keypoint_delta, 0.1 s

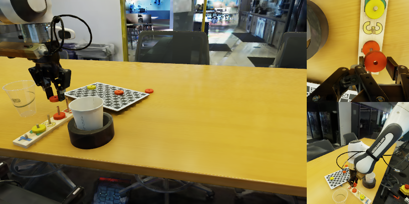R -308 264 588, 1 100 -1, -94 1 33, 37. Camera 349, 0 44 90, 100 1 0

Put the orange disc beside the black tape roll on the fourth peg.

R502505493464501514533500488
